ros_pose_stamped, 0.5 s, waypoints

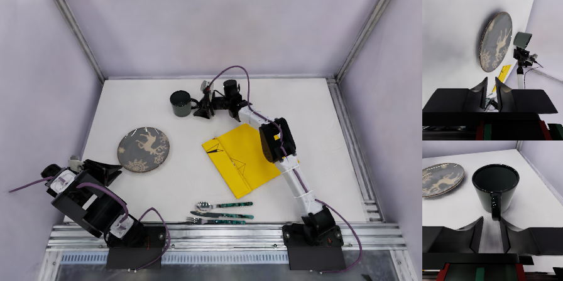R 544 110 26, 12 97 -20, 99 -13 -3, 40. L 226 392 86, 73 -33 -60, 54 -26 80, 20. Camera -169 26 956, 51 2 -86, 0 -100 -2
right_pose: {position: {x: 0.5435, y: 0.1101, z: 0.0265}, orientation: {x: -0.589, y: -0.503, z: -0.466, w: 0.427}}
right_gripper: {position: 0.0403}
left_pose: {position: {x: 0.2264, y: 0.3918, z: 0.0859}, orientation: {x: 0.754, y: 0.479, z: 0.244, w: 0.376}}
left_gripper: {position: 0.0197}

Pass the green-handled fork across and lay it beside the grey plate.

right_pose: {position: {x: 0.5034, y: 0.0602, z: 0.1065}, orientation: {x: -0.572, y: -0.507, z: -0.488, w: 0.421}}
left_pose: {position: {x: 0.2261, y: 0.3922, z: 0.0854}, orientation: {x: 0.753, y: 0.480, z: 0.243, w: 0.380}}
left_gripper: {position: 0.0203}
